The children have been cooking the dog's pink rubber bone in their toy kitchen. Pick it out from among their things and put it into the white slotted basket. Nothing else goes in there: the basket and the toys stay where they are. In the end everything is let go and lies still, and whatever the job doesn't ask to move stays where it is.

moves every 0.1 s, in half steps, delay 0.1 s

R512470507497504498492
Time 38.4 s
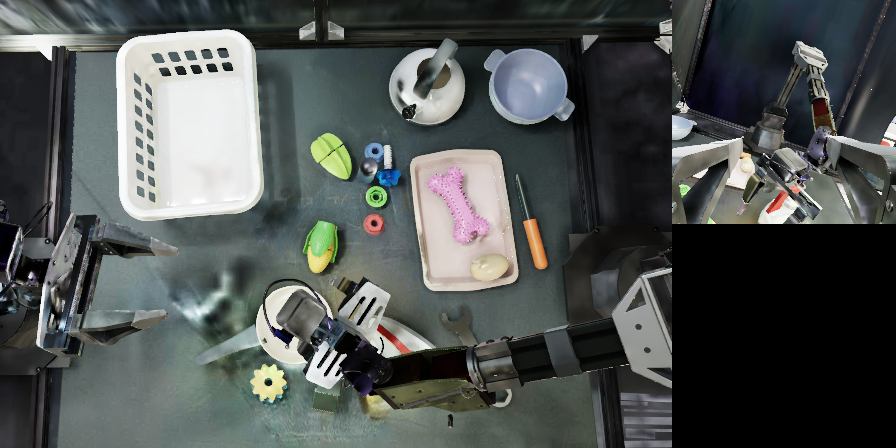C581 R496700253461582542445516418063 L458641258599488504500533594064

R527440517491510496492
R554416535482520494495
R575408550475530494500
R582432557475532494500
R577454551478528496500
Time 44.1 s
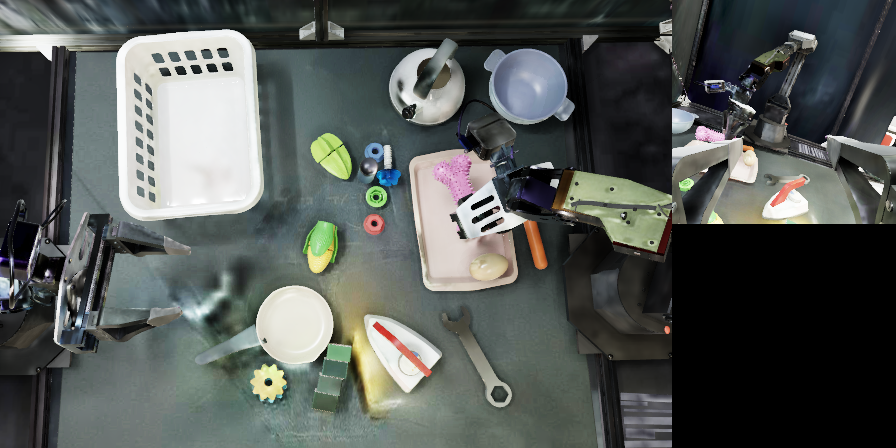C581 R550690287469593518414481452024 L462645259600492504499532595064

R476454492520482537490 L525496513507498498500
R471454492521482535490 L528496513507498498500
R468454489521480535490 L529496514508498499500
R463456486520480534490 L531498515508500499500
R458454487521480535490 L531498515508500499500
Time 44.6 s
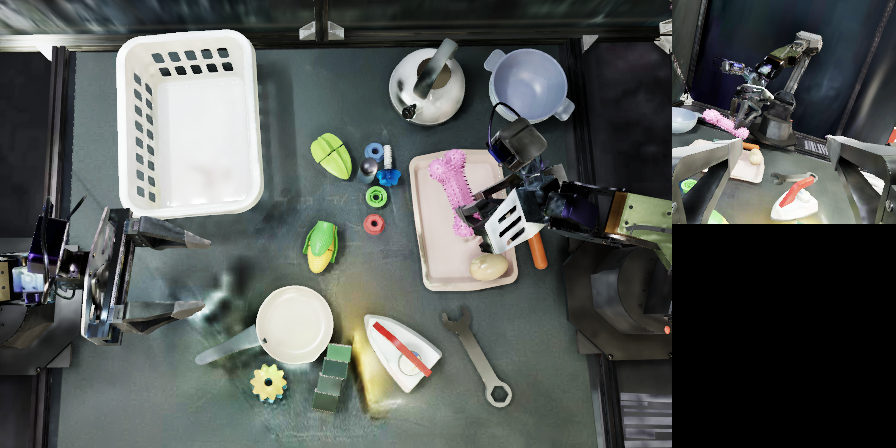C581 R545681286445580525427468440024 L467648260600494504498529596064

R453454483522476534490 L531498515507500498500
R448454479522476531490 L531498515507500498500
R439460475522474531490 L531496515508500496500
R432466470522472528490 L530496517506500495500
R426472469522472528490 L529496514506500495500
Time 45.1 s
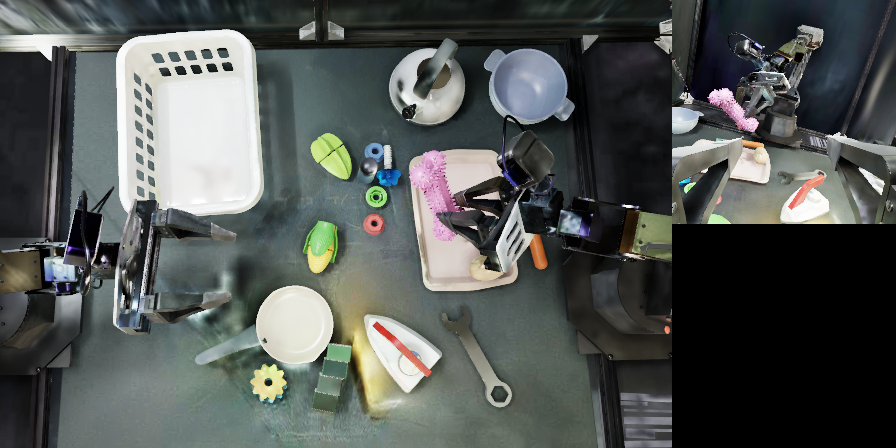C581 R534671282423558525448464423023 L474651263600495503499526596064

R423474463520472527490 L528496516508502493500
R420474461522474528490 L527494514508502493500
R418474460522476528490 L525492516506500495500
R438478472511486523490 L519490509506500495500
R436478476509486521490 L516490509506500495500
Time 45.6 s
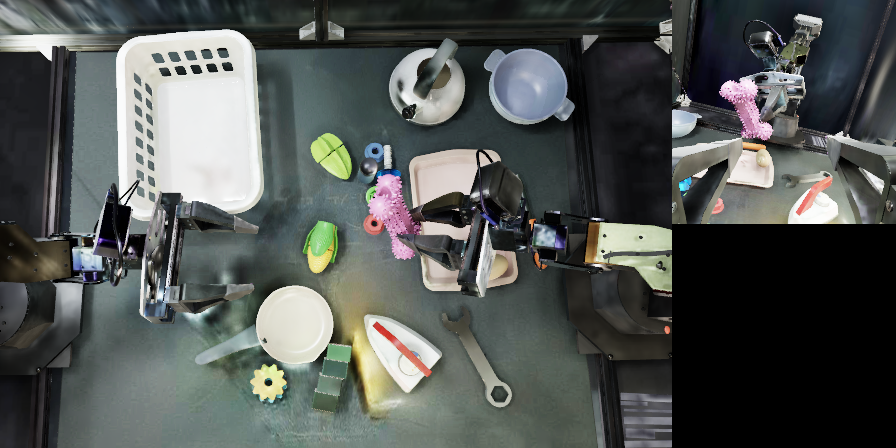C581 R520666275409539516471469409023 L479654265600495501500524597064

R426478473512484524490 L516488509505500494500
R434478472512484521490 L512488511505500494500
R437478471512484521490 L513486509505500494500
R440482474513486519490 L510486510505500494500
R443482473512488521490 L510488507504500495500
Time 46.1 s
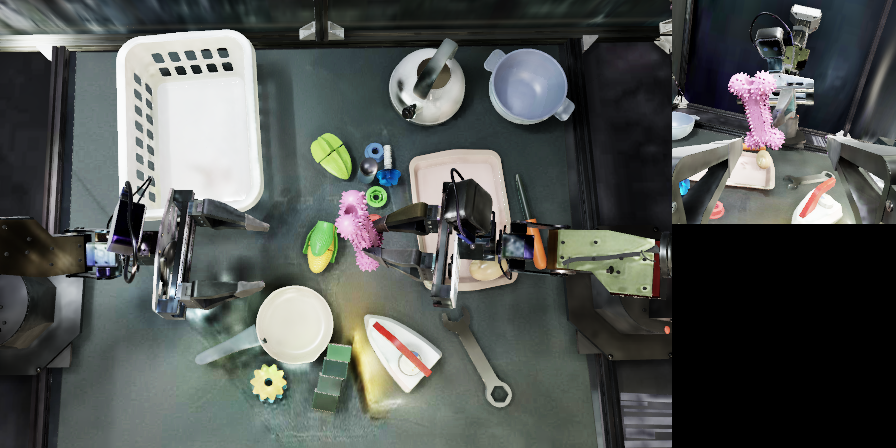C581 R508663271404525510484474405023 L482655266600494500502523597064

R451482476509490519490 L509484509504498495500
R460486480507492515490 L507484508504498495500
R466488485506492512490 L507484508504500495500
R470490483505494511490 L505482506505500494500
R473490483505494511490 L504482508505498494500
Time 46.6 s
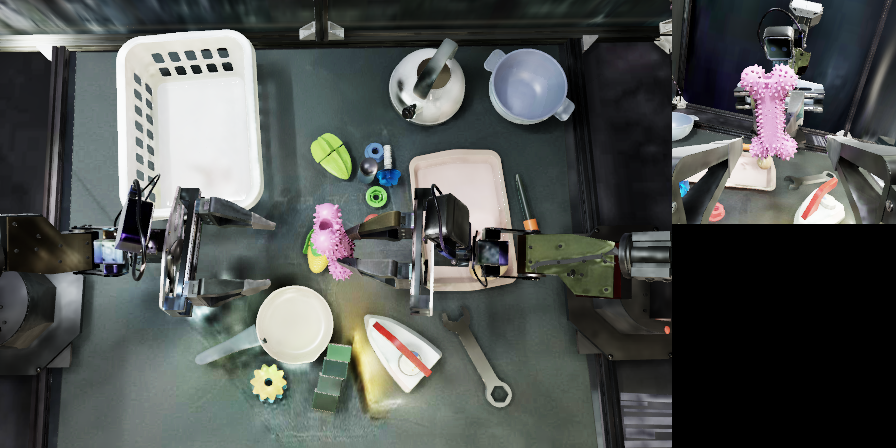C581 R501661268401515506491479403023 L483656266600494499503522597064

R475490484503494510490 L504484505504498495500
R475490487503494510490 L504484505504500495500
R475490487504494508490 L505482506502500494500
R479492487502496507490 L505480506503498492500
R487492491 L502482507502498494500
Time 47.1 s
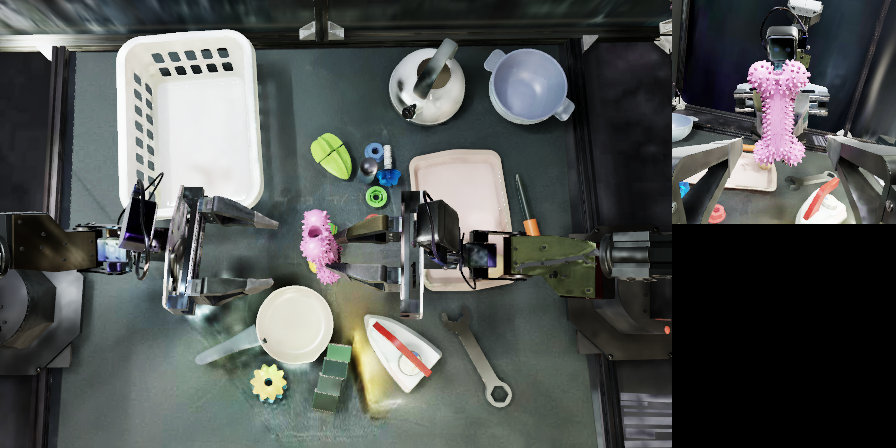C581 R497660267401510504494481402023 L484656267600493499503522597064

R490496490 L500482503
R490494490 L500480503
R491498491 L500482503
R492496494 L500482503
R490494493 L500482503
R490496493 L500480503504498495500
R490496493 L500482503
R492496494 L500482503
R491494491 L500482503
R492496494 L502480501504500495500
R492496494 L500482500
R492494494 L500482500
R492494494 L500478503504500495500
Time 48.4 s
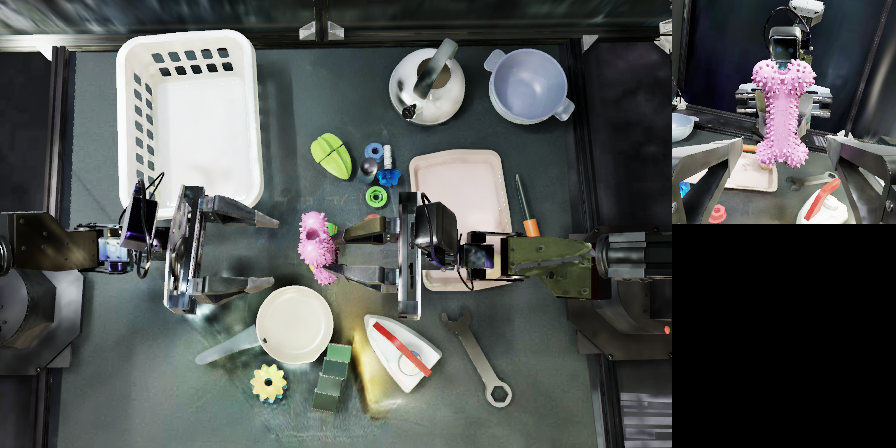C581 R497660267400509504495481402023 L484656267600494499503522598064

R492494494 L500480503502498494500
R492494494 L501478506502498494500
R492496494 L500480503502498494500
R493494492 L500480500504500495500
R493494492 L500478503504500495500
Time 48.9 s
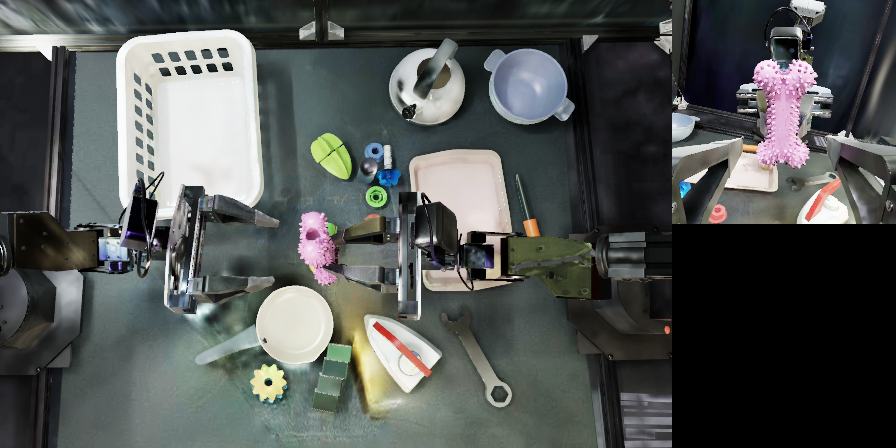C581 R497660267400509504495481402023 L484656267600493499502522597064

R492494494 L519470501504500495500
R492494494 L536460502502500494500
R492496494 L546460501502500494500
R492496494 L544466497
R492494494 L538468498
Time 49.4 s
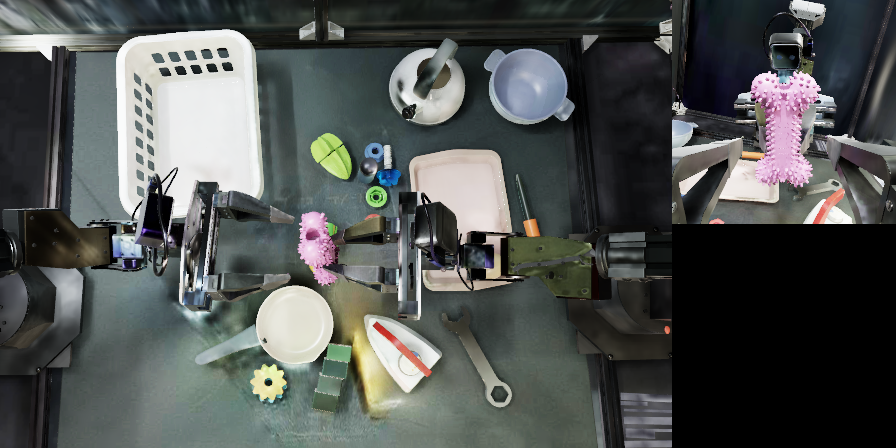C581 R497660267400509504495481402023 L491653268600493499502521598064

R493494492 L531472498
R492496494 L526474499
R492496494 L521474498
R492492494 L520474497
R491496491 L514476498
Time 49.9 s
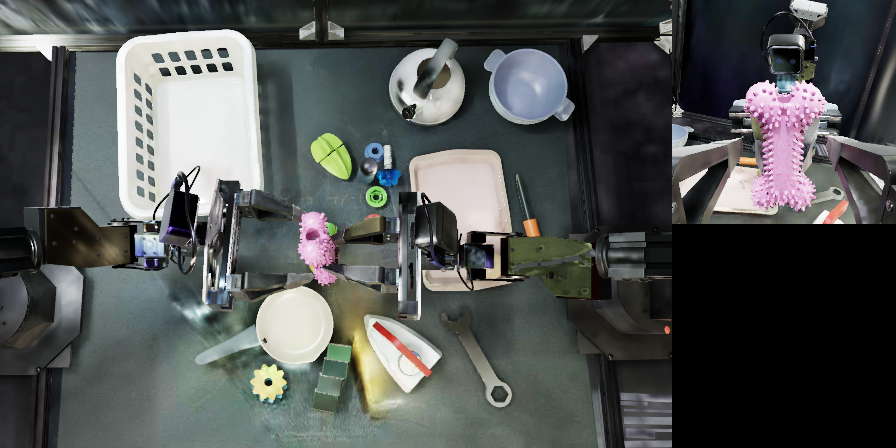C581 R497660267400509504495481402023 L496652268600493499502522598064

R492492494 L514474498
R493494492 L514476501
R493494492 L514474498
R492494494 L510474497502500494460
R492496494 L505476496504502495460
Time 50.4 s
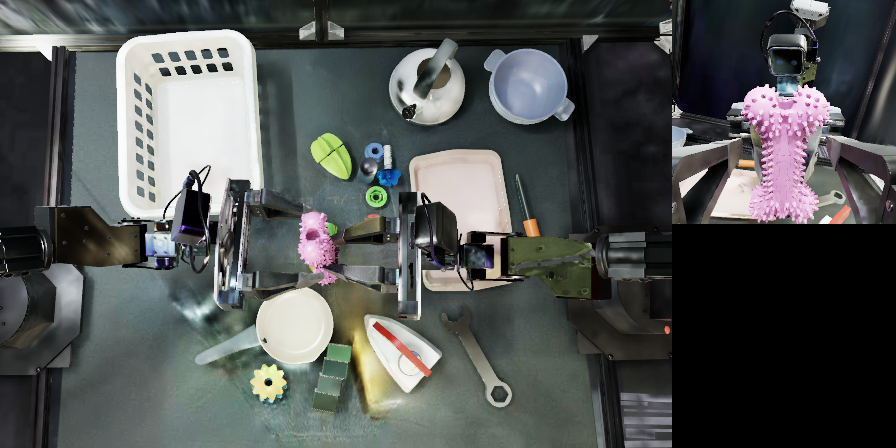C581 R497660267400509504495481402023 L499652268600493499502522598051

R492492494 L502476497504500495460
R492494494 L501478498502500494468
R494494495 L501476498502500494478
R492494494 L502478497504500495479
R491494491 L501478498502500494479
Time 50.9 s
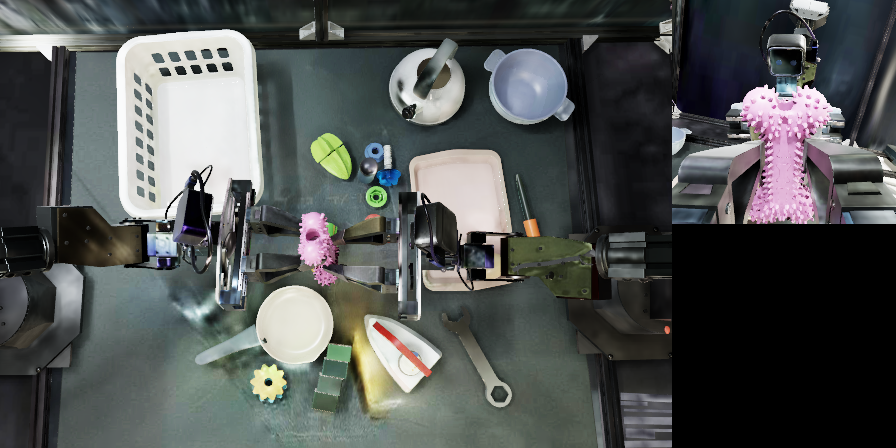C581 R497660267400509504495481402023 L499652268600493499502522598022

R491494491 L501478498502500494479
R492494494 L502476497502500494490
R493494492 L502476497
R493494492 L501478498
R492494494 L502478497
R492496494 L502478497
R492496494 L502476497
R492494494 L502478497
R492496494 L501476496502500494490
R492494494 L501476496
R492496494 L501478498
R493494492 L502478497
R492494494 L502478497
R492494494 L502478497
R492494494 L501476498
R493498492 L502478497
R493494492 L502478497
R493494492499498502532 L502478497
R493494492500498503532 L501476496
R493496492502498501525 L501478496
R495498494500498500507 L498482499
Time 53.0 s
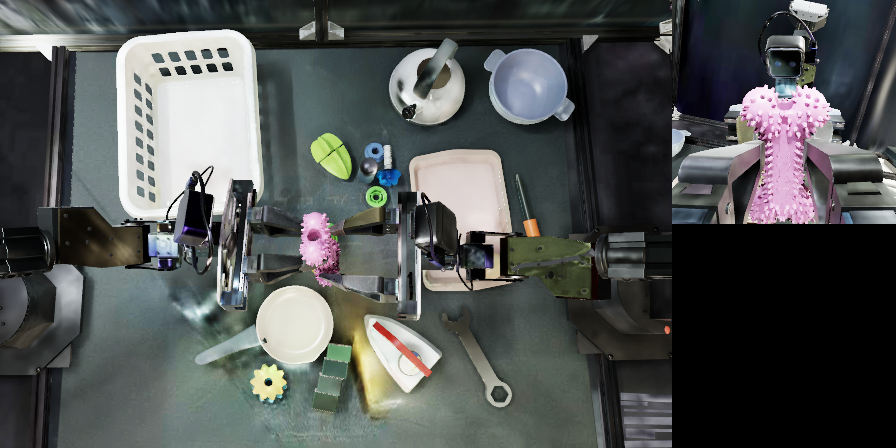C581 R497660266400509504495481402052 L499651267600493499503522598022

R495500494 L497482500
R495500494 L498482503
R495498494 L499484502
R506498495 L469486509501496498490
R516498495 L441490514502494501490
R519500494 L442494512503494502490
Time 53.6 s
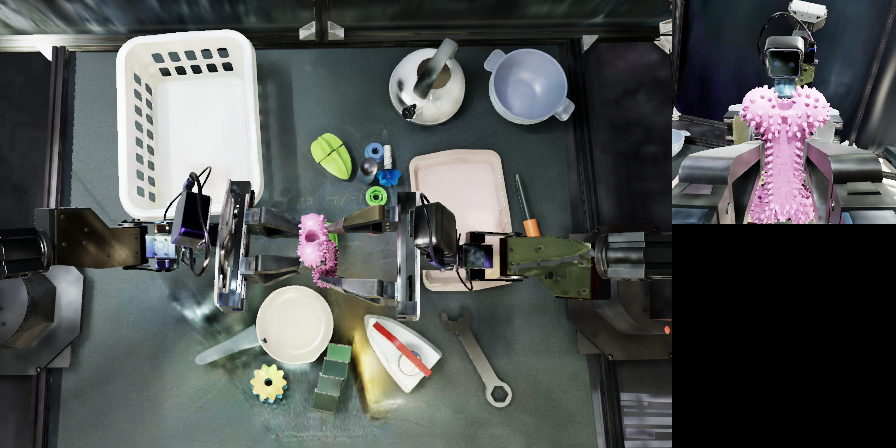C581 R498660266400509503495481402053 L495651268600493500501521598022

R534496495 L442498525510486510490
R548494495 L442502532517480520490
R554490495 L437502543523476527490
R554494497 L438502551522474528490
R544494500 L440506558520472530490
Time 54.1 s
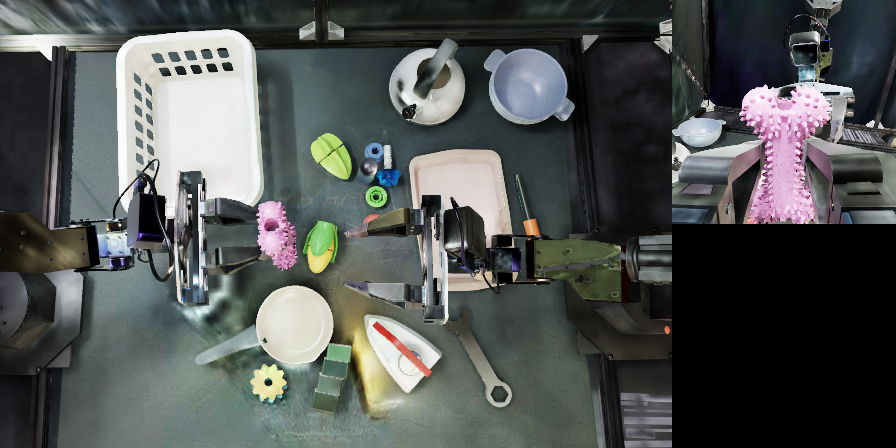C581 R506658265400508502496481402053 L485651274599506512487507599022

R539500504 L442506562519472531490
R523502502 L444512563517474535490
R510504503 L446514564513476537490
R505504504 L452512566510478537490
R505506504 L456508567507478538490
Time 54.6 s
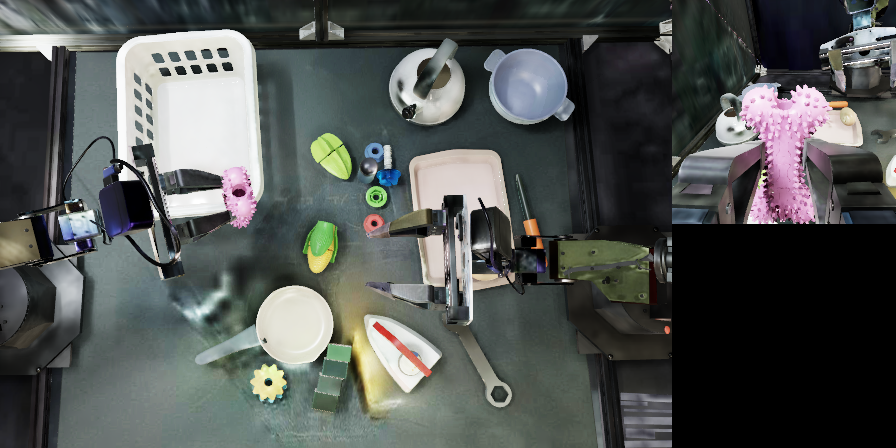C581 R511658265400508502496482402053 L473655286590530531471488595022

R505504504 L460512565504482538490
R503504502 L464516563503484540490
R503506502 L469524556498488540490
R503506502 L472536552494490542490
R502506504 L475540548489492542490
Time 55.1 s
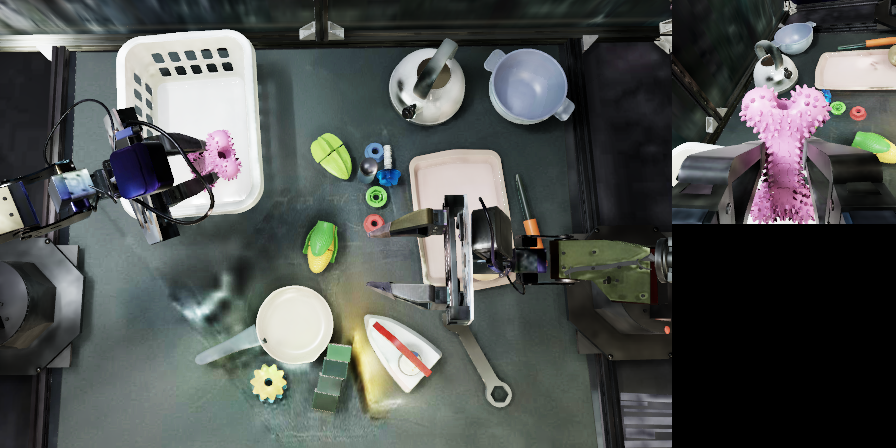C581 R511658265400508502496482402053 L466661298572557540468476592022

R503506502 L475540544488494541490
R503506502 L476540539486496539490
R503506502 L476540537483496540490
R502504504 L476540532482500539490
R503504502 L479538532480502537490
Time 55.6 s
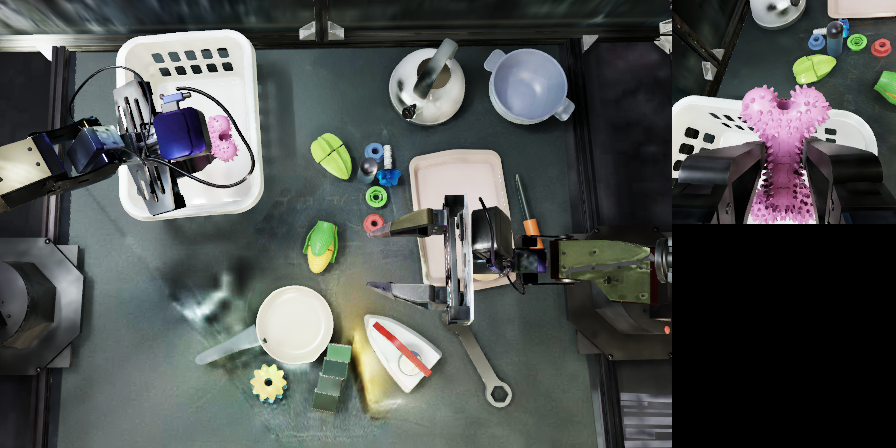C581 R511658265400508502496482402053 L460672306547583531477478595022

R503504502 L482538529477502535490
R503504502 L481538526474502536490
R502504504 L481536523474504533490
R502504501 L482534521472506532490
R503504502 L483538523471508526490
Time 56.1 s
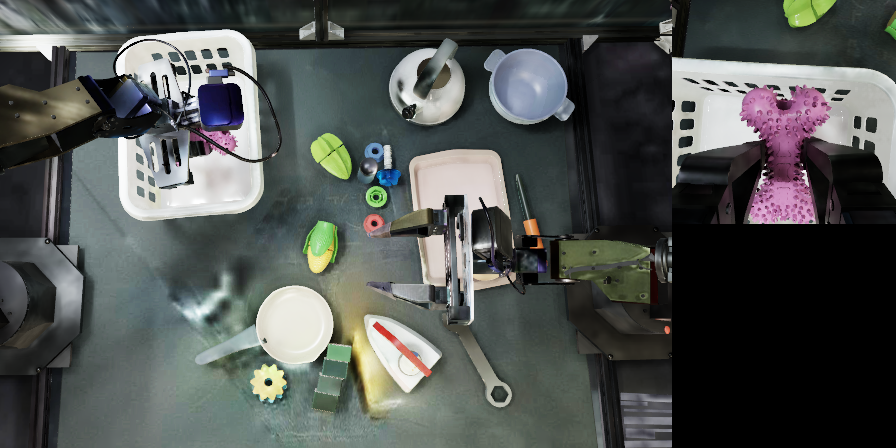C581 R511658265400508502496482402053 L457682310523597511486493599022

R503506502 L483540523472506524490
R502504501 L482550524482502514490
R502504504 L483554523492500504490
R502504501 L487550521
L487546515
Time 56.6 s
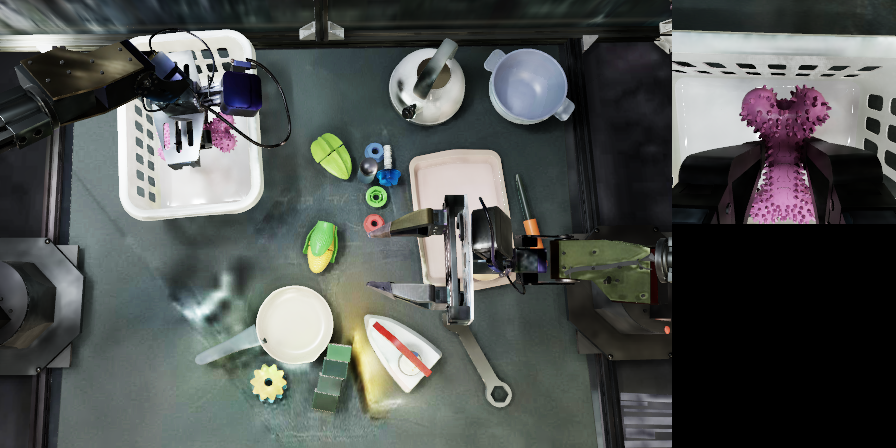C581 R511658265400508502496481402053 L455692314516599500490501599022

R502504501 L489538509
R503504502 L488532506
R502506501 L489526505
R502504501 L489518502
R502504501 L489514502
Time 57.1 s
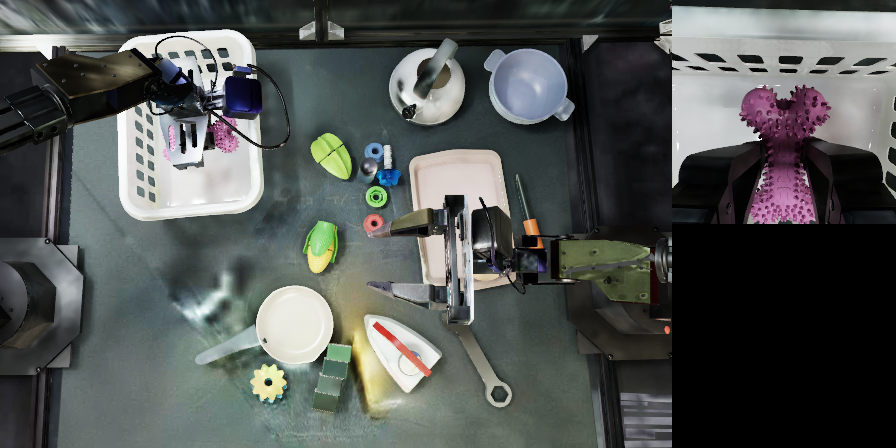C581 R511658265400508502496481402053 L454700315516599500490501599022

L490512503
R502504501 L489516502
R502504501 L488518499
L490512500
R503504502 L490504500
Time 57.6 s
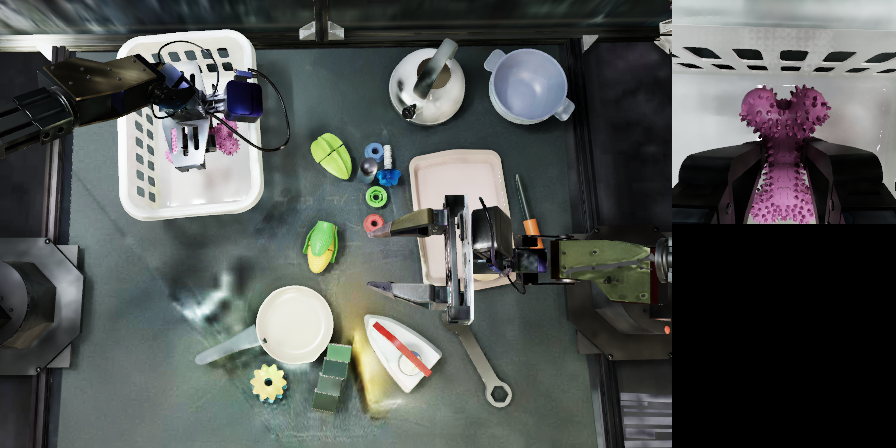C581 R511658265400508502496481402053 L454703315516599500490501599022

R502502501 L490500500
L490500500
L490498500
L492498501
L490498500
L492498501
L490498500
L490498500
L490498497
L490496500
L491496499
L490496500
L490498500
L490508500
L490518500
L491516499499498502531
L490506500499498502531
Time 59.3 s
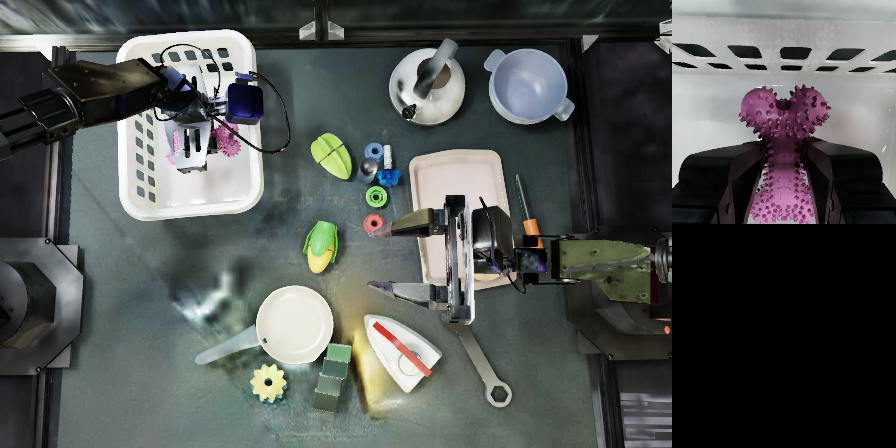C581 R511658265400509502496481402053 L454706315516599500490502599036

L490500500500498500525
L490498500500498500506
L490496500
L490498500
L491496499
L493470500501498498500
L492442501502498497500
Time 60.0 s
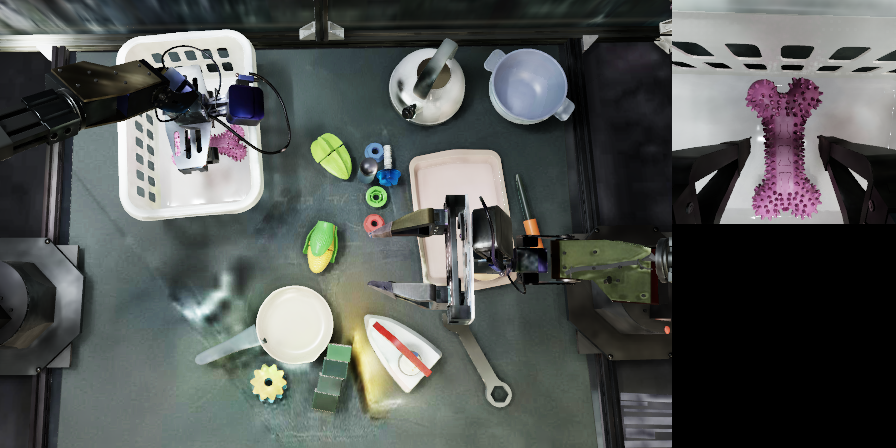C581 R511658265400509502496481402053 L454706315515599500490502599051

L490402503
L491374506504498495500
L490358507505496496500
L489354505505496496500
L490362503504496495500
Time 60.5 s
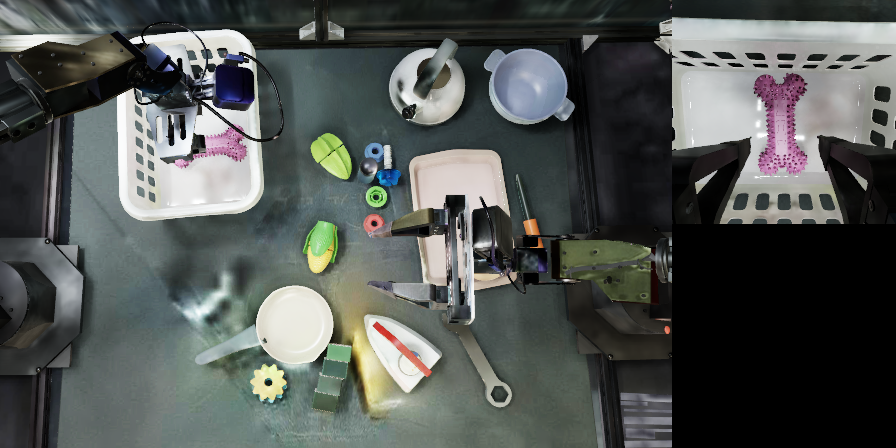C581 R511658265400509502496481402053 L453684315515599500490501600051

L490370503
L492412504
L492450504
L493472502
L494478505
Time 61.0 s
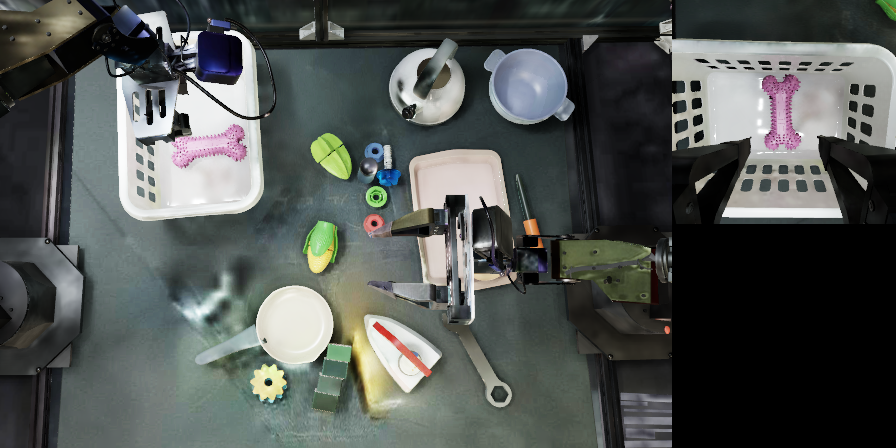C581 R511658265400509502496481402053 L452671315516599500490502599051

L494478505505496496500
L494480505504496498500
L494478505
L496478505504498495500
L498478503504498495500
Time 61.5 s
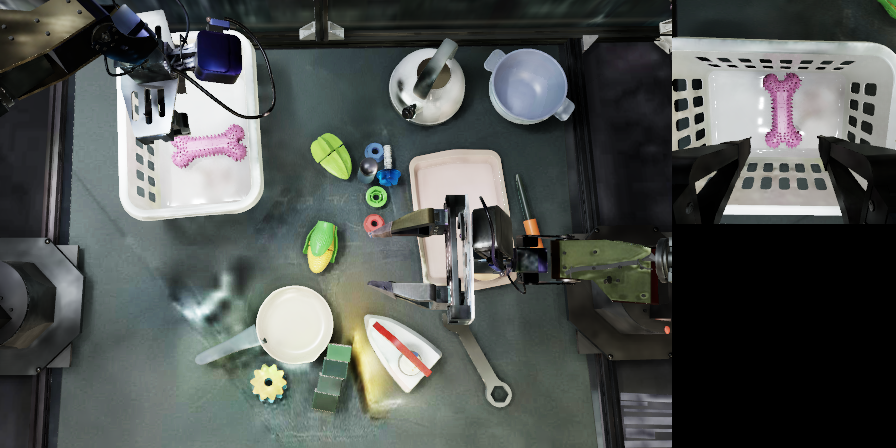C581 R511658265400509502496481402053 L452670315515599500490501599051

L496480505504496495500
L496482502
L496480502
L496480502
L496482502
L496482502
L498486503
L498488503
L496488502
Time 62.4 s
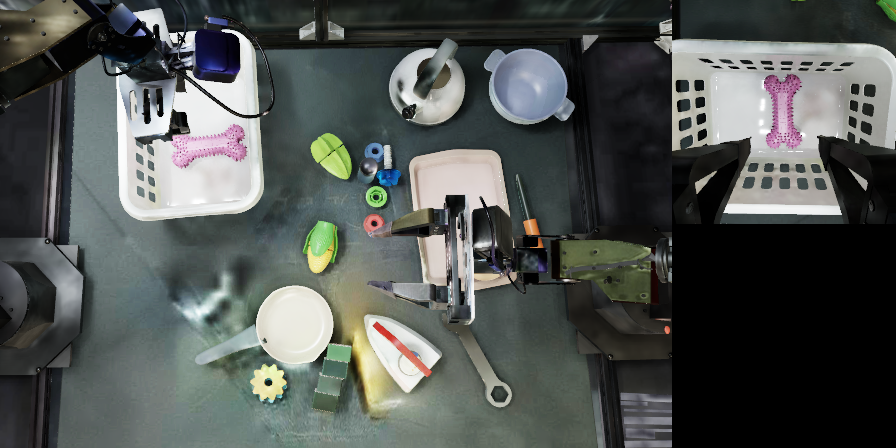C581 R511658265400509502496481402053 L452669315516599501490501599051

L498488503
L496488502
L496488502
L498488503
L496490502
L495490504
L495488504
L496488502
L496490502
L498488503
L496488502
L496488502
L496490502
L496490502
L496490502
L496490502
L496488502
L496492502
L497492500
L498492503
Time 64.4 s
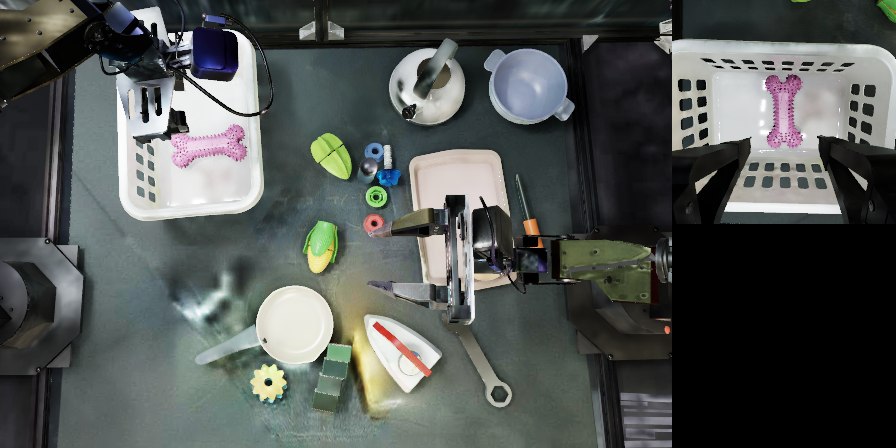C581 R511658265400509502496481402053 L452669315517599501489500599051

done
